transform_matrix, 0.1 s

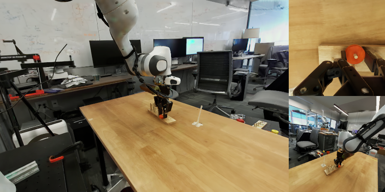R 640 193 29, -2 -1 -100, 8 100 -1, 36. Camera 202 -355 360, 49 82 -30, 85 -53 -6
matrix: -0.997 0.076 -0.015 0.640 0.077 0.997 -0.008 0.193 0.014 -0.009 -1.000 0.029; gripper: 0.036

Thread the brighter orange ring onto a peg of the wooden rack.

matrix: -0.997 0.077 -0.009 0.643 0.077 0.997 -0.005 0.195 0.009 -0.005 -1.000 0.028; gripper: 0.000
